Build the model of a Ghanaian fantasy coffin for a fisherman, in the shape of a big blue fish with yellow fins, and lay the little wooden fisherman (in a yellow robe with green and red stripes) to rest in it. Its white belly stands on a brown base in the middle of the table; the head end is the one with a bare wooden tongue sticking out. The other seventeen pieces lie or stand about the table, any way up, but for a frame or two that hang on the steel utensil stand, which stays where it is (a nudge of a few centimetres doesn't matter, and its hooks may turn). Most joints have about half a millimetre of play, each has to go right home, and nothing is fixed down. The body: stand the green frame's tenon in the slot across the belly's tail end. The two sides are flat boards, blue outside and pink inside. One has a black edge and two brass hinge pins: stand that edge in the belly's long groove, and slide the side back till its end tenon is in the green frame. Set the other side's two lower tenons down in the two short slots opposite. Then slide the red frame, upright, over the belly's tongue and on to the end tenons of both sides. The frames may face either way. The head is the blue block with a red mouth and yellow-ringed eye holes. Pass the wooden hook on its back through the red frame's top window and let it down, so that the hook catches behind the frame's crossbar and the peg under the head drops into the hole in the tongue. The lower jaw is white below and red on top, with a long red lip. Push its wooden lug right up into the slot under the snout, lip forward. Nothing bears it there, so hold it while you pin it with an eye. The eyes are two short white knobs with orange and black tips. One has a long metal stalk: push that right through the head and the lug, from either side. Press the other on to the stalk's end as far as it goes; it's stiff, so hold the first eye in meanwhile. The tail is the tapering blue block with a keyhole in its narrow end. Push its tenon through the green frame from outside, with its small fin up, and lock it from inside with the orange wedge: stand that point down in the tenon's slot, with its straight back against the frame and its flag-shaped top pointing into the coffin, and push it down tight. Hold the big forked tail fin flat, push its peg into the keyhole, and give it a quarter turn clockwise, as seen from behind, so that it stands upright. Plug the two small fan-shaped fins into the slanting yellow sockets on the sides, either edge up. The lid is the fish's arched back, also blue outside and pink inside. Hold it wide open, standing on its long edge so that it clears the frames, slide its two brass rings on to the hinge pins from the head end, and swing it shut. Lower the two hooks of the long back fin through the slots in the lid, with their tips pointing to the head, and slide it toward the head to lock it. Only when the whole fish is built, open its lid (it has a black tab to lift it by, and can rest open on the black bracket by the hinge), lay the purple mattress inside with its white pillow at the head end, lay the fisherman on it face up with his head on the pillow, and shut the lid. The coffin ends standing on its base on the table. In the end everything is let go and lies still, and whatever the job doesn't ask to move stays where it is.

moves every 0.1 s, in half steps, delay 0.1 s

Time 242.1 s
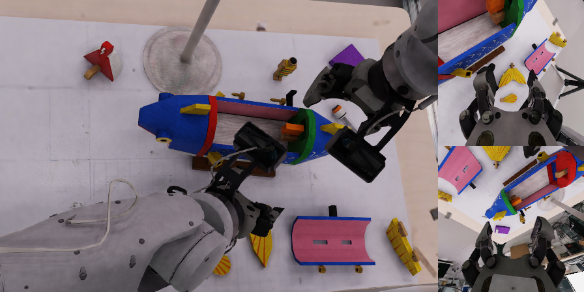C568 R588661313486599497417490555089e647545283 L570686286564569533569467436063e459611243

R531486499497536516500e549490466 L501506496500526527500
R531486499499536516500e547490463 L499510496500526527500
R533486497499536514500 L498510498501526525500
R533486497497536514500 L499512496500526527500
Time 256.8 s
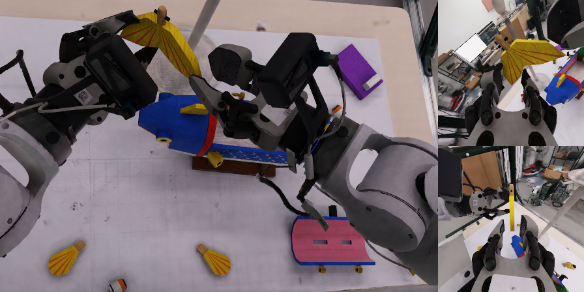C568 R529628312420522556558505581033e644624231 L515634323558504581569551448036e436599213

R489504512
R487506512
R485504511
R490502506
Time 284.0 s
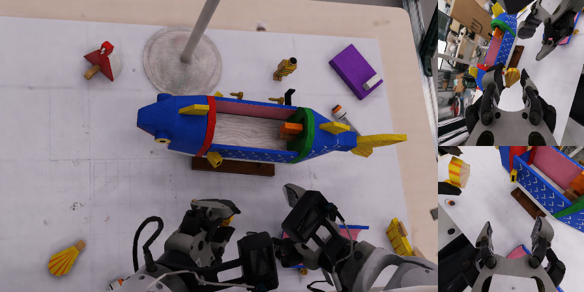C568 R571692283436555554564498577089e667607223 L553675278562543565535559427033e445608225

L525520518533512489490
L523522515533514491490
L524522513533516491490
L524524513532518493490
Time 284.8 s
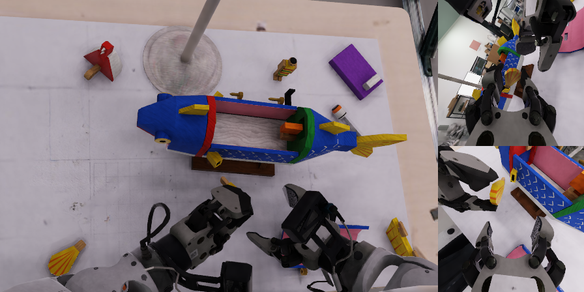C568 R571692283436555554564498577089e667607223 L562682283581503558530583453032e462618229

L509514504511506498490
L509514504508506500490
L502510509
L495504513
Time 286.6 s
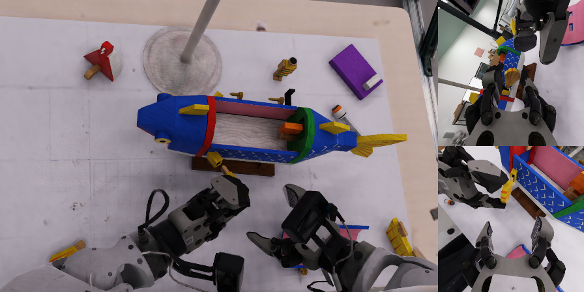C568 R571692283436555554564498577089e667607223 L562685287584500554527587458032e468621227

L491504512e506504491
L493502513e508504490
L492502510
L494502507
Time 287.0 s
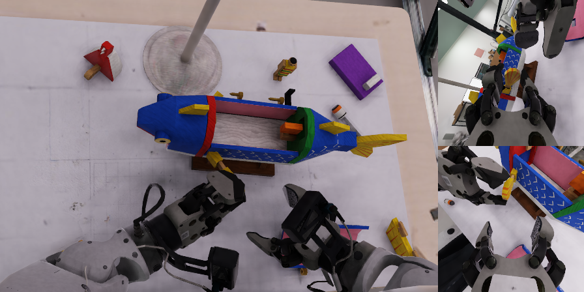C568 R571692283436555554564498577089e667607223 L561685289584500554527587458032e469622226

L497500503
L499500504
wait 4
L494500507500500500509
L492502510
L491502512
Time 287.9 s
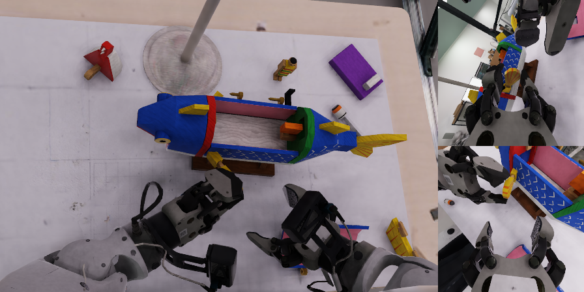C568 R571692283436555554564498577089e667607223 L560686290584500554527587458032e469622226

L491502512
L496502509
L499500506
L499500504
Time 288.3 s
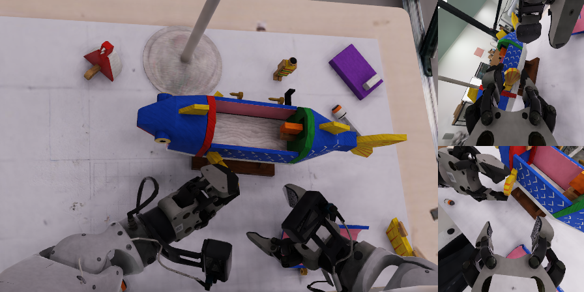C568 R571692283436555554564498577089e667607223 L559686292584500554527587458033e470622227

hold
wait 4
L498500502500500500516
L498500502500500500516
L500500498500500500510
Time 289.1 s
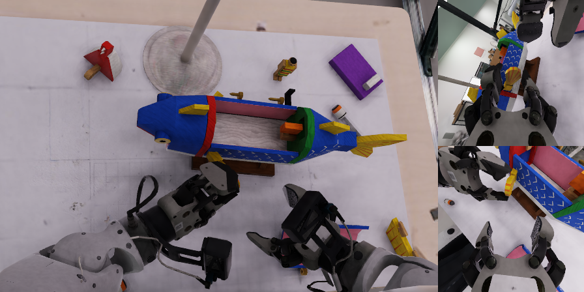C568 R571692283436555554564498577089e667607223 L559686292584500554527587458042e470622227

L501500494
L501502494
L501502494
L501502494
L490500488
L478500479
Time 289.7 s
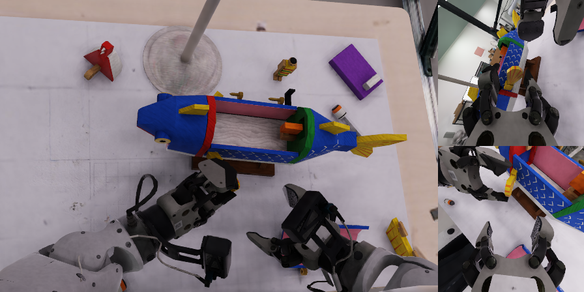C568 R571692283436555554564498577089e667607223 L558686293584500554527587459047e469622227

L470502477
L473502476
L472500477
L473502476
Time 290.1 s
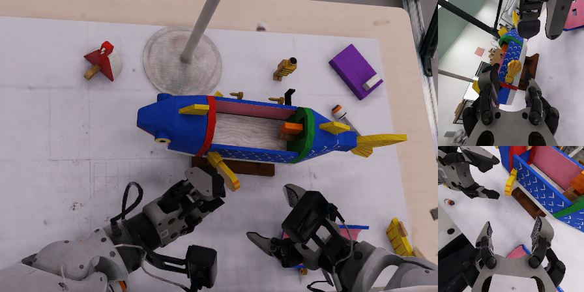C568 R571692283436555554564498577089e667607223 L553686289584500554527587459047e465621224

L472502477493496503500e472492467
L477504476488494508500e462488461
L475504474481488512500
L472504471474484517500
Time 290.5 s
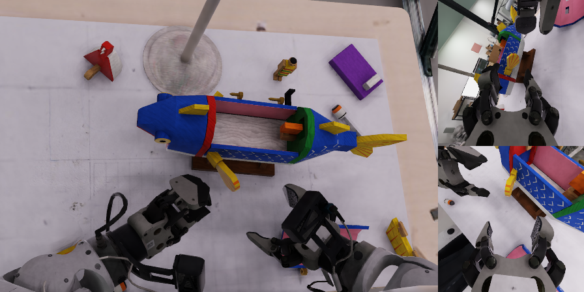C568 R571692283436555554564498577089e667607223 L547687286581507558525585454047e459618219

L475502464472484516500
L478502462472486516500
L480502463471486518500
L479500465471484518500
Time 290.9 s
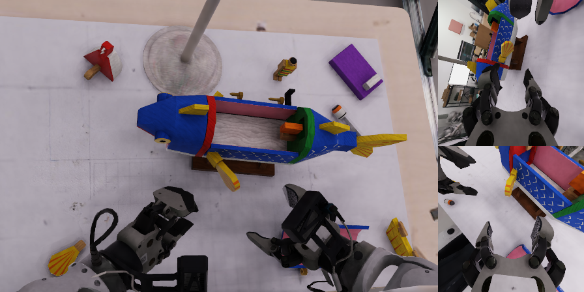C568 R571692283436555554564498577089e667607223 L541689281571530564521578441047e448612213

L481500463472484516500
L481502465472484516500
L483502467472484516500
L482500469472484516500
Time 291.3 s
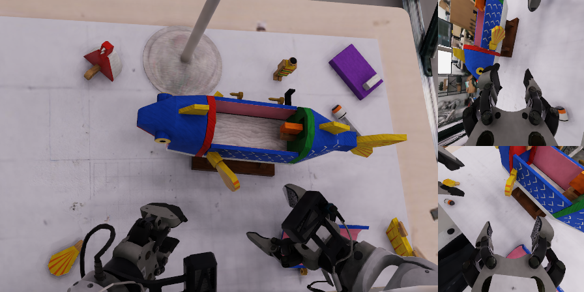C568 R571692283436555554564498577089e667607223 L535690275557552564519566428047e443607209

L484502470472484516500
L484502472472482516500
L486502472472482516500
L489502475472484516500
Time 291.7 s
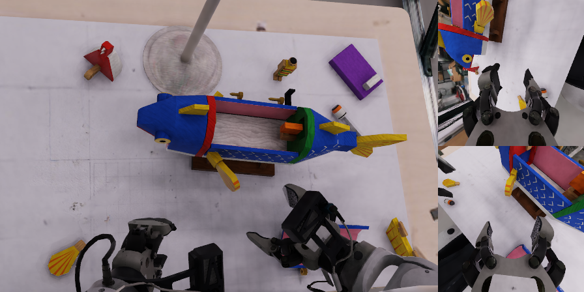C568 R571692283436555554564498577089e667607223 L531691270540572557522553418047e442606208

L491502476472484516500
L491502477474484517500
L493504478474484517500
L492504480474482517500
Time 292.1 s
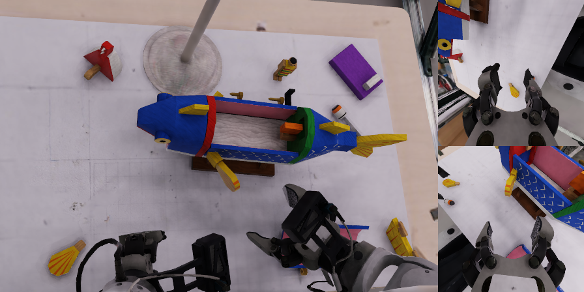C568 R571692283436555554564498577089e667607223 L527693264522587544526538411047e445609208

L492504482474482517500
L492506482472484516500
L492508482472484516500
L491508484473482519500
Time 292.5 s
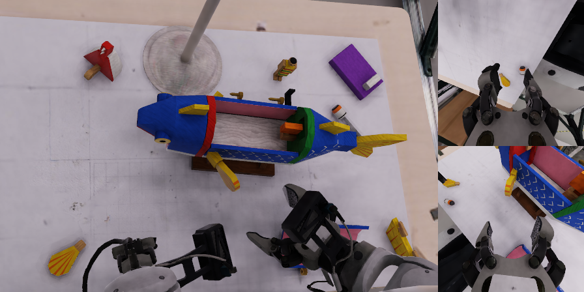C568 R571692283436555554564498577089e667607223 L524695259505597526534522409047e452615210

L491510484473482519500
L493510486476484517500
L495508495485490511500
L497506495486492507500
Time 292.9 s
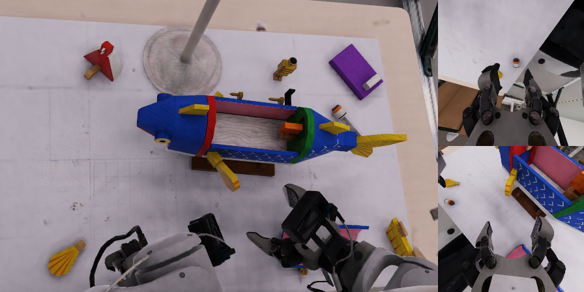C568 R571692283436555554564498577089e667607223 L522696256490599508543511410047e460619216

L494508490483490511500e472458654
L479508504486496517500
L484504509494500511500
L491506502492498508500
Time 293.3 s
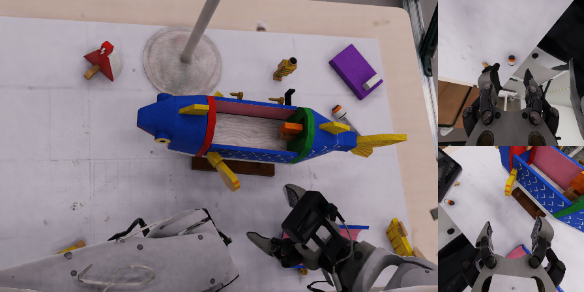C568 R571692283436555554564498577089e667607223 L521698254484599495549504413047e459614236

L492510488485492511500e516480557
L493508496490494510500
L495504505
Le500494510
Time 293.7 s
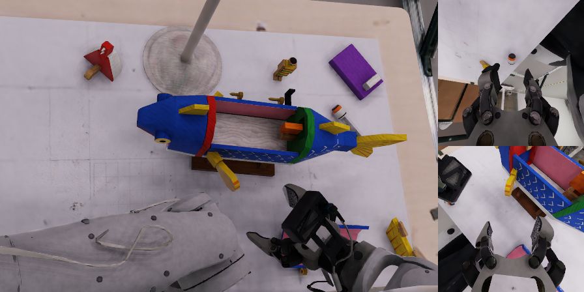C568 R571692283436555554564498577089e667607223 L520699253479597487553500415047e461611244

hold
hold
hold
hold
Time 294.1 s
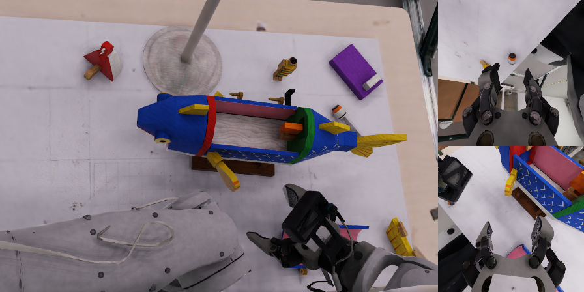C568 R571692283436555554564498577089e667607223 L520699253478597487553500415047e461611246

hold
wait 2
L498512498
L497524497
L495530495
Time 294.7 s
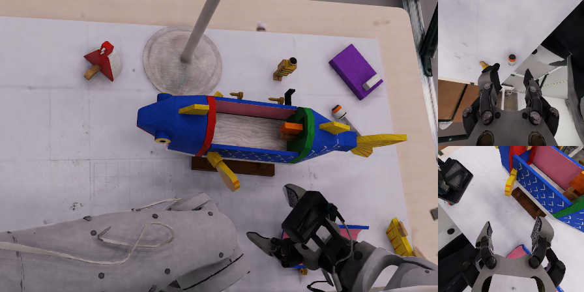C568 R571692283436555554564498577089e667607223 L520701253479597487553500415047e462611246

L495532495e507490522
L497518495e505484532
L491514502
L495518503
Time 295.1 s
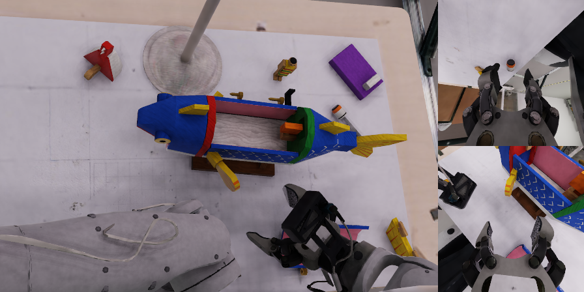C568 R571692283436555554564498577089e667607223 L519705252479597486553500415047e463610248

L495518497
L497510495e506490520
L499510496e507486524
L495512503
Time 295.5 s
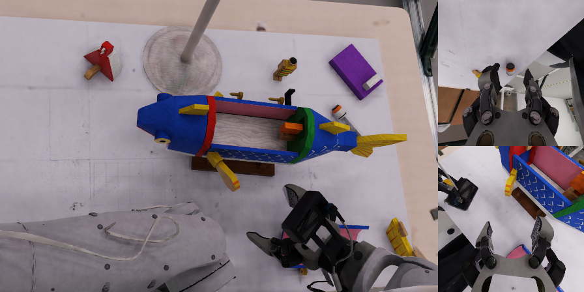C568 R571692283436555554564498577089e667607223 L519709252479597486553500415047e464609250

L496514501500502500500
L497514497
L499510496
L499504496500502500460e505492513
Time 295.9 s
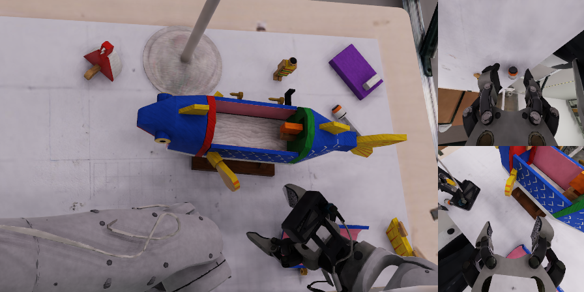C568 R571692283436555554564498577089e667607223 L518711253479597487552500415047e465609251

L501500496500502500460e505492515
L500498502500502500466
L502500500500500500482
L500500500500500500482
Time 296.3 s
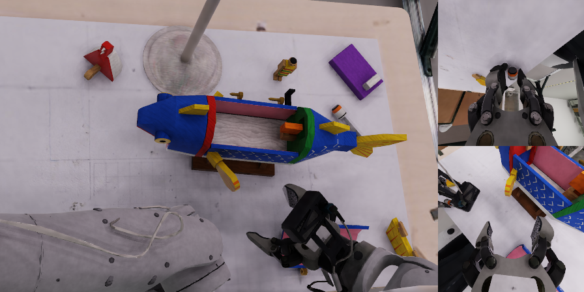C568 R571692283436555554564498577089e667607223 L518712252479597487552500415019e465608253

L500500500500500500482
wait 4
L500486500
L500470498
L499466504500502500490
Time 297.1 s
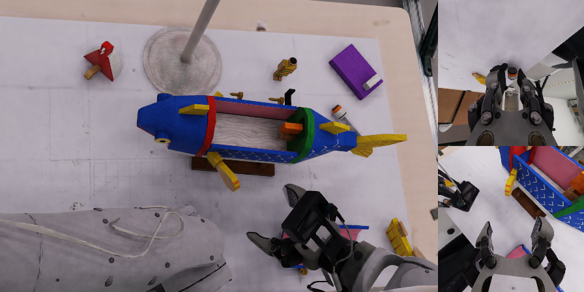C568 R571692283436555554564498577089e667607223 L518710252478597487552500415019e465607253

L496468507500506500490
L489472520500516500490e494464536
L483474531500528500490e496456544
L472476551502536500490
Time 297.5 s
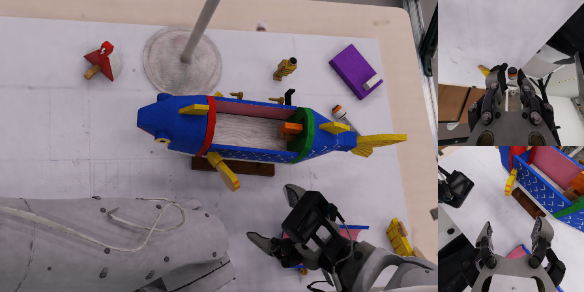C568 R571692283436555554564498577089e667607223 L517704254477597488545499411019e463603257

L470476555502538500490
L462482561502538500490
L461484563500538500490e491450533
L474490543502522500490e498462526
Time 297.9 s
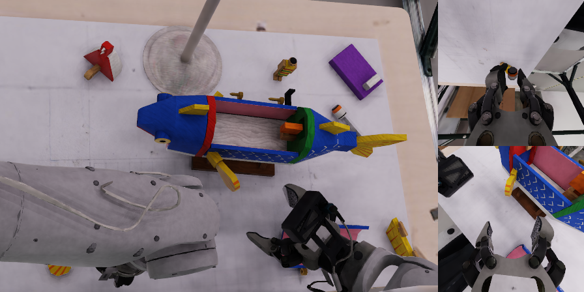C568 R571692283436555554564498577089e667607223 L510700264476597495518499402019e461595263

L471494547504522501490
L468496552500532500490
L469494546502522502490
L469496548502522502490
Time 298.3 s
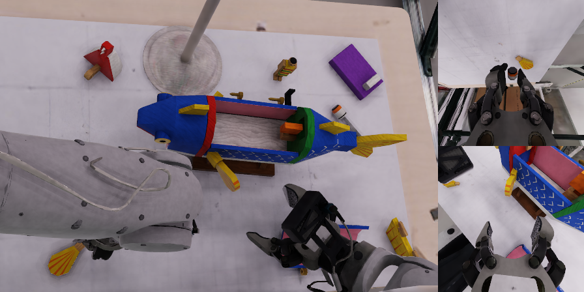C568 R571692283436555554564498577089e667607223 L505699274475597500499500400019e460588267

L465500556500530500490
L466500552502522500490
L466500550502522502490
L465502556500530500490
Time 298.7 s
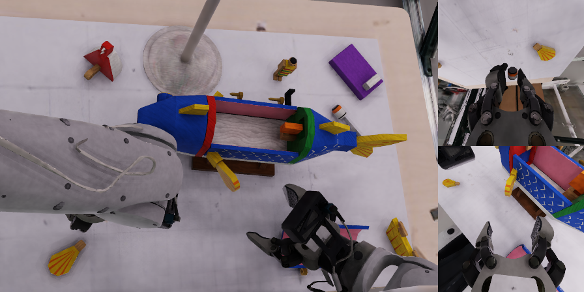C568 R571692283436555554564498577089e667607223 L499699284476597505481500402019e458584269

L466502552502524500490
L464504551502522502490
L463508555500530502490
L468504550502524502490
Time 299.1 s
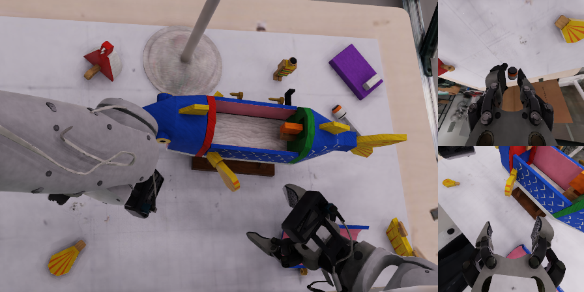C568 R571692283436555554564498577089e667607223 L493700294478597509461500408019e458580270

L469504548502524502490
L467510556500532500490
L469506546502522500490
L468506544502524502490
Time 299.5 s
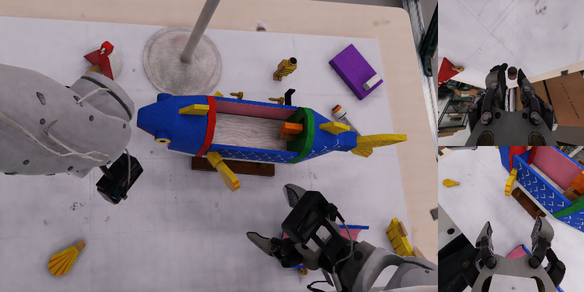C568 R571692283436555554564498577089e667607223 L486702305480597514444501417019e458578271

L472510545500530502490
L471508539500522502490
L479508532500520502490
L481508531500522500490
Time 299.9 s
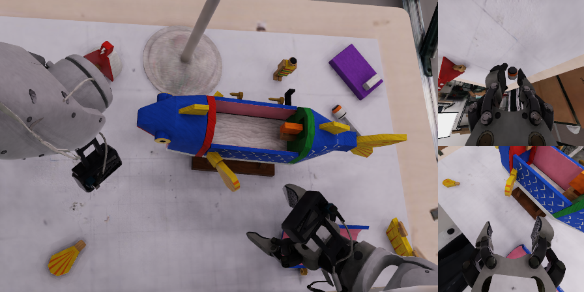C568 R571692283436555554564498577089e667607223 L481704312483597517430500428019e460576273

L481506529502518500490
L483504523502514502490
L491504514500510502490
L493502513500510500490
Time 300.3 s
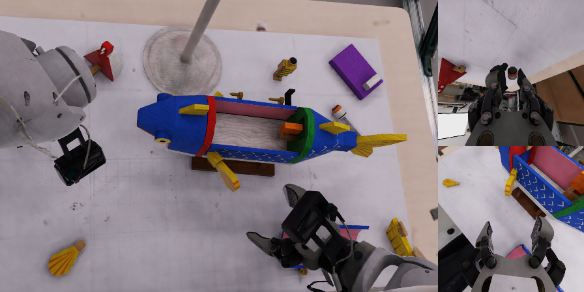C568 R571692283436555554564498577089e667607223 L479705317485597519422500437019e462576274

L493504513500510500490
L491504514502510500490
L493504515502512500490
L492506510500512502490
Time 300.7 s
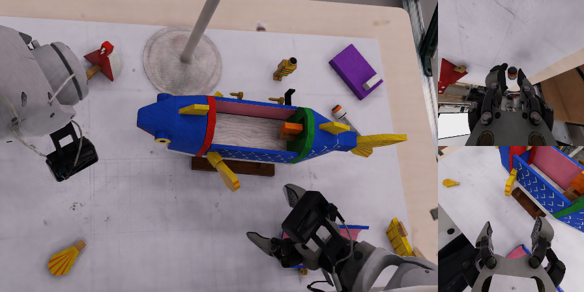C568 R571692283436555554564498577089e667607223 L477706320487597521417501444019e463576274

L494502509500508502490
L497500503
hold
hold
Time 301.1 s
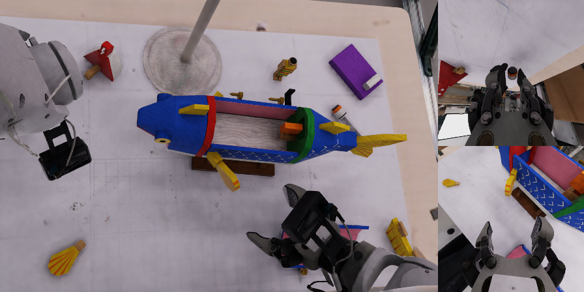C568 R571692283436555554564498577089e667607223 L476706321487597521415500447019e464577275

hold
L502508502
L502516502
L500520498
L499512496
L499512496
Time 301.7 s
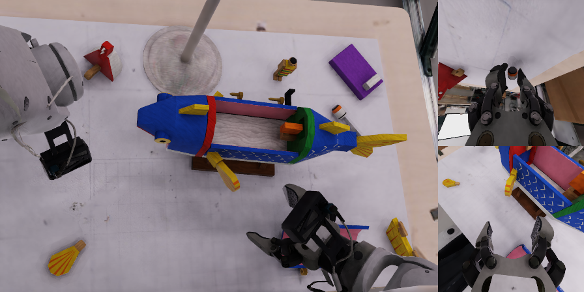C568 R571692283436555554564498577089e667607223 L476709322487597522415500447019e465578275

L500514498
L501516496
L501514496
L499510496
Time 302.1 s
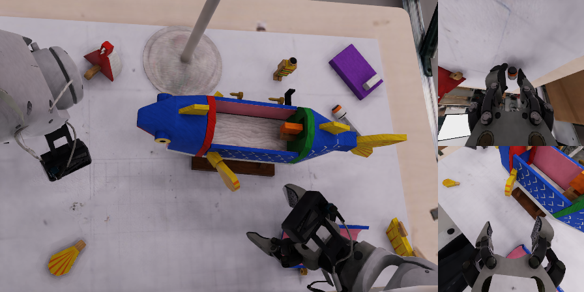C568 R571692283436555554564498577089e667607223 L476711322487597522415500447019e466580274

L500504498
hold
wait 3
Re492508472
Re483516445
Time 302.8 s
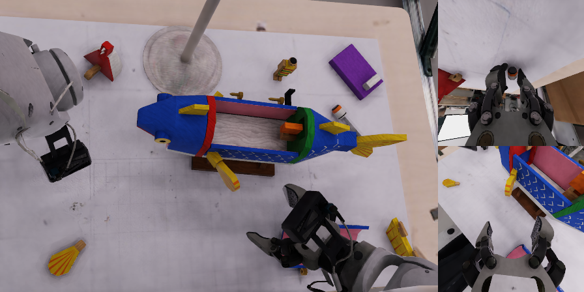C568 R571692284436555554563497577089e667607222 L476712322487597522415500447019e467581274

Re476518431
Re472518432
Re468518433
hold
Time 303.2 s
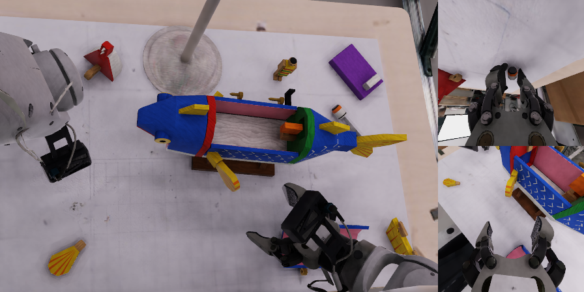C568 R571692284436555554563497578089e663610211 L476712321487597522415500447019e467581274

hold
hold
hold
hold
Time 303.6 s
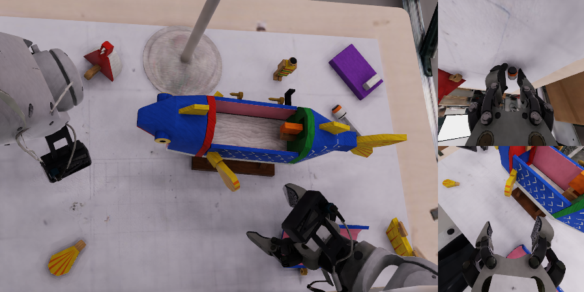C568 R571692284436555555564498577089e661611206 L476712321487597521415500447019e467581274

L500500500500500500516
L500500500500500500516
L500500500500500500513
hold
hold
